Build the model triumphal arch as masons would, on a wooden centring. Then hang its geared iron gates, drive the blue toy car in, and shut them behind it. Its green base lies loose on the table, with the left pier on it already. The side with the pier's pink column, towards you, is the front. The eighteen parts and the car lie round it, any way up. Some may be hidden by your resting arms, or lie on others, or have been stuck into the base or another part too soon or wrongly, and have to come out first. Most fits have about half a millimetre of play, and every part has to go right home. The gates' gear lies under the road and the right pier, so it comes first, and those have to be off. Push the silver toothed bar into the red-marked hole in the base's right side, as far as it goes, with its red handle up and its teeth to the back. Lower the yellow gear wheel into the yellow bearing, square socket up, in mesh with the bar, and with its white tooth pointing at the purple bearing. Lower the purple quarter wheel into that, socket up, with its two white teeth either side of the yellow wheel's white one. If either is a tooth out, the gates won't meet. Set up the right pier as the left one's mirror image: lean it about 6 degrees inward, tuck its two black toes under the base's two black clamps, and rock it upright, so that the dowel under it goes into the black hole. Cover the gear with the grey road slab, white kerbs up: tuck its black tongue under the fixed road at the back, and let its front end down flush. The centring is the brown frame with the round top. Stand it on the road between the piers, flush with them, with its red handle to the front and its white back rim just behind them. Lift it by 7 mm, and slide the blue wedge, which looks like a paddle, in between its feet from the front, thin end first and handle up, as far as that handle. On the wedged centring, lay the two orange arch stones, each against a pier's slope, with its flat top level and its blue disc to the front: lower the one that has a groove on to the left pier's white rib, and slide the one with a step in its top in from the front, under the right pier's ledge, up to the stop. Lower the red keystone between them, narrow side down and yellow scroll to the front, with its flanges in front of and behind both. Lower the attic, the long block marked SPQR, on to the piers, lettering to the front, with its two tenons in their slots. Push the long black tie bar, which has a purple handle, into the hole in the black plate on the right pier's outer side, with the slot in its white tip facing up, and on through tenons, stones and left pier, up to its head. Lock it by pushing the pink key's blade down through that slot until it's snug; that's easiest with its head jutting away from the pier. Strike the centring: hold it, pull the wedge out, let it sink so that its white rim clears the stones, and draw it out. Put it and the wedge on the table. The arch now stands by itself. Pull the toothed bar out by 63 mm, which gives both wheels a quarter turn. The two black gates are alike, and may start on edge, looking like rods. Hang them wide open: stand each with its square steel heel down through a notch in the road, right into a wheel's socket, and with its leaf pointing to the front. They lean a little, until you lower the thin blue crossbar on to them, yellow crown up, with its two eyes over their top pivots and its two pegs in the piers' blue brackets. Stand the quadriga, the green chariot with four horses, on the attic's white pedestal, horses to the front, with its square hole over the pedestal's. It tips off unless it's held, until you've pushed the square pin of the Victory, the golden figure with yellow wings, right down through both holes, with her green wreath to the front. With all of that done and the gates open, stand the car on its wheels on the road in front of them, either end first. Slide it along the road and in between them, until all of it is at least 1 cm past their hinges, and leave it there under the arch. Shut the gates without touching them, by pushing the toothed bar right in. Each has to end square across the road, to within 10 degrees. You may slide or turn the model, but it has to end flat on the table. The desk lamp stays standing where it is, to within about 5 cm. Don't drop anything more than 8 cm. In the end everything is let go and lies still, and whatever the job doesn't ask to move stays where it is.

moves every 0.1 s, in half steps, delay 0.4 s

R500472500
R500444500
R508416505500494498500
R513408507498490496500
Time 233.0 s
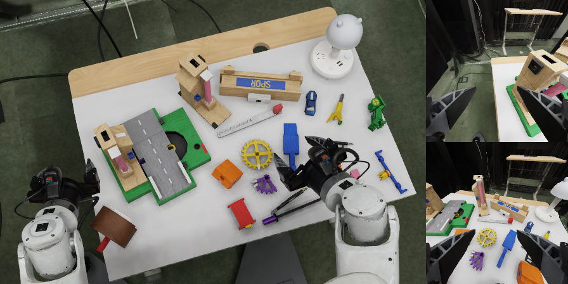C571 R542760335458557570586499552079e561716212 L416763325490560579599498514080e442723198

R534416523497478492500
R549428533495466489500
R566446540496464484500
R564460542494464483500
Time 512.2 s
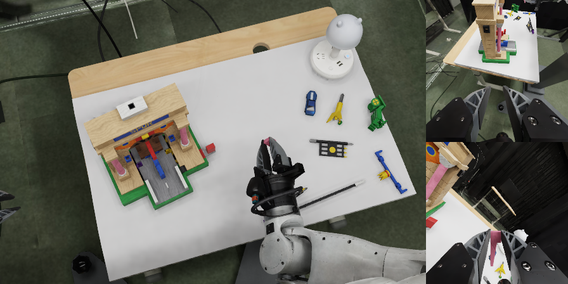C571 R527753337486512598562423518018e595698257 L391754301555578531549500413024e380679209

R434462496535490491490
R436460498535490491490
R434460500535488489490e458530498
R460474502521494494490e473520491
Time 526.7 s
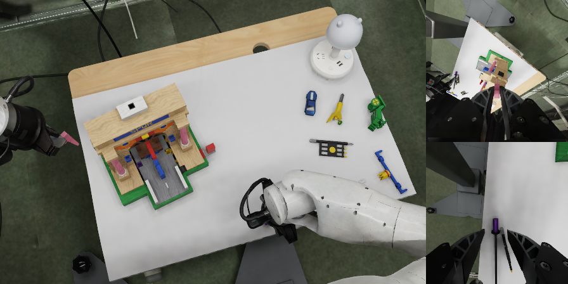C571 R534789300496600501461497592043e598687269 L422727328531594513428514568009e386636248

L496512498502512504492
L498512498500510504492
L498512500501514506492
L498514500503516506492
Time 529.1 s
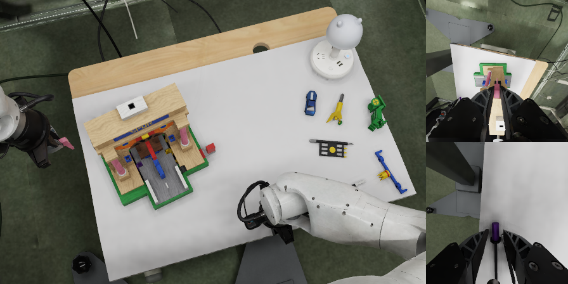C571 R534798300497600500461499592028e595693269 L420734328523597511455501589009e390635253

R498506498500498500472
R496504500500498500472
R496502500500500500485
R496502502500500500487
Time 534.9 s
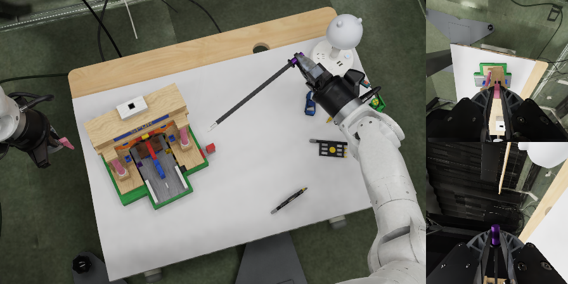C571 R544749386440502580515599508014e580709266 L420734328523597511455501590009e390635254

R500510516497510510490
R499508514497508508490
R499506512497506506490
R501506512497506506490
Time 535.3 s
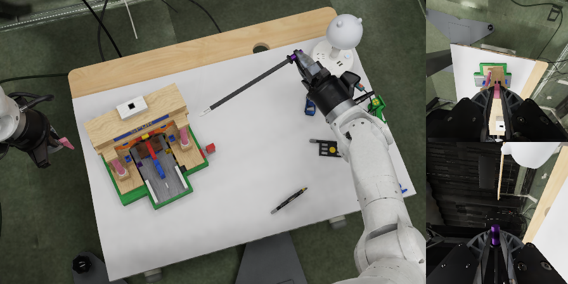C571 R544752390448500586507600504014e575711268 L420734328523597511455501590009e390635254

R501506512497506506490
R501506512497508506490
R499502508498504504490
hold
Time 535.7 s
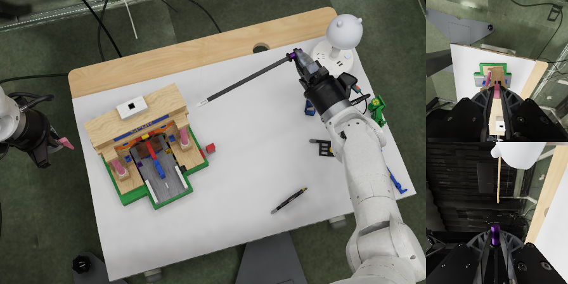C571 R544753392451500587503600502014e572712269 L420734328523597511455501590009e390635254

hold
hold
hold
hold
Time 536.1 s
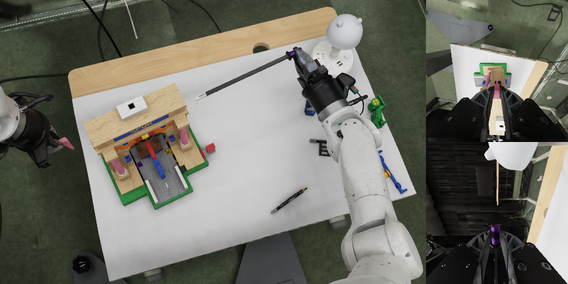C571 R544754394454500589501600501014e570713270 L420734328523597511455501590009e390635254

hold
R494500497
R489500493
R485502491
R491504493
R492502495
R490500495
R487502493
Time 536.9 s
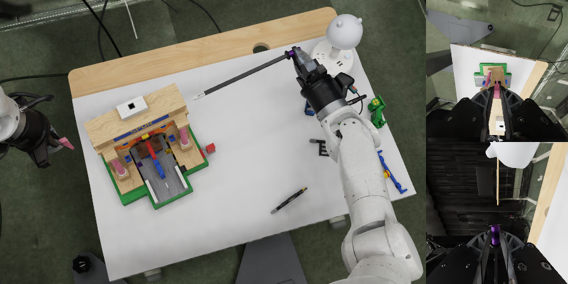C571 R543754393454500589500600500014e570713269 L420734328523597511455501590009e390635254

R487504493
R490502495
R496500498
hold
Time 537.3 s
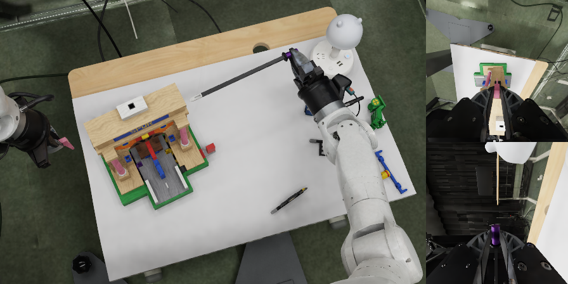C571 R541754392454500589501600500014e570714268 L420734328523597511455501590009e390635254

hold
hold
R494502497
R488502497
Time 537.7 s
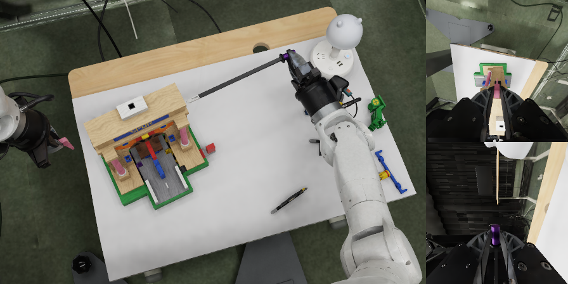C571 R540754392454500589500600500014e570714267 L420734328523597511455501590009e390635254

R486502495
R487502493
R490502495
R490502495
R490500495
R490500495
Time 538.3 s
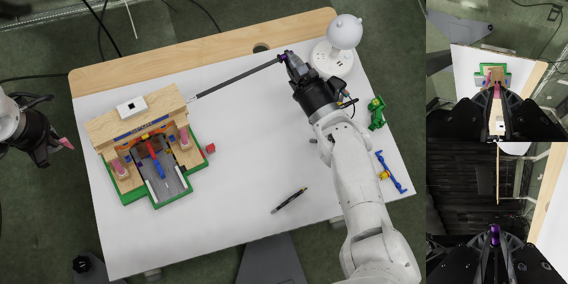C571 R539754391454500589500600500014e570715266 L420734328523597511455501590009e390635254

R494500497
hold
hold
hold
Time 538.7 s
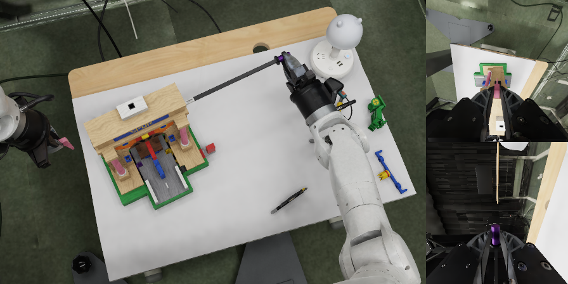C571 R537754390454500589501600500014e569715265 L420734328523597511455501590009e390635254

R490500495
R481500490
R475502486
R475502486
R477502486
R481502488
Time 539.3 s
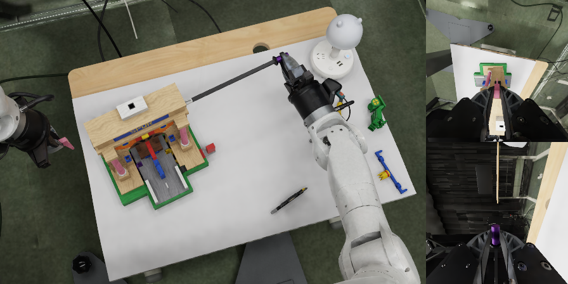C571 R535754390454500589501600500014e569716264 L420734328523597511455501590009e390635254

R485502489
R491502493
R490502495
R488502495
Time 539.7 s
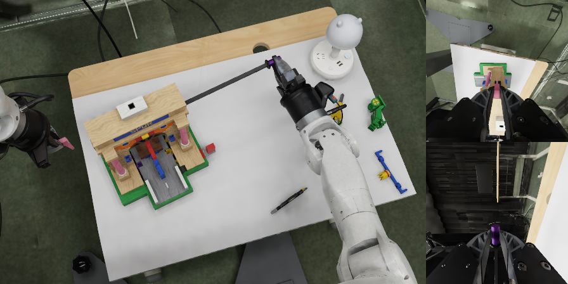C571 R531754387455500589500600500014e569717262 L420734328523597511455501590009e390635254

R487502493
R487502491500502500490
R489502493
R492502495
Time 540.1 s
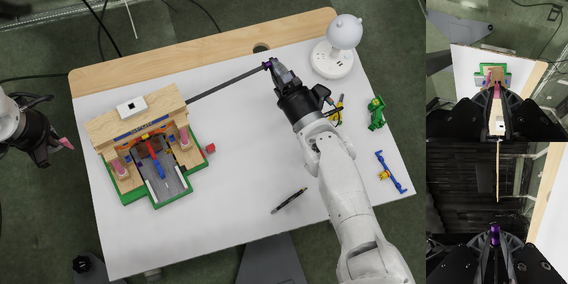C571 R529754386455500589500600500014e568717260 L420734328523597511455501590009e390635254

hold
hold
hold
R483500492
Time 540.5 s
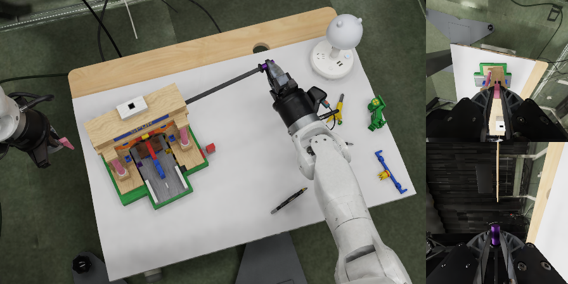C571 R527755385456500590500600500014e568718259 L420734328523597511455501590009e390635254

R467500485
R458502478
R460502478
R460502478
R460502478
R462502478
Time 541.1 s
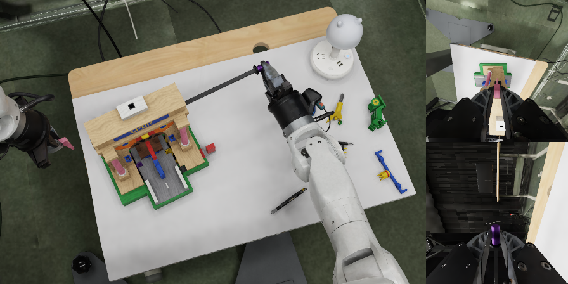C571 R523754383456500590501600501014e567719257 L420734328523597511455501590009e390635254

R467502483
R473502485
R485502491
R487502493
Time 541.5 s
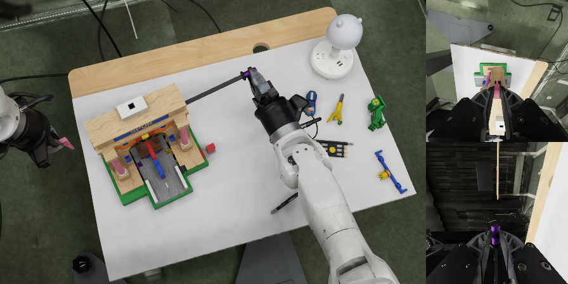C571 R516754380456500590500600501014e565720254 L420734328523597511455501590009e390635254

R487502493
R485500493
R487500493e487506491
R487500493e487506491
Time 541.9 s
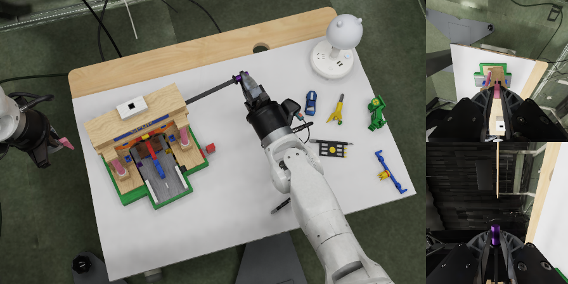C571 R512755377456500590500600501014e563721252 L420734328523597511455501590009e390635254

R487502493
R490502495
R494502497
hold
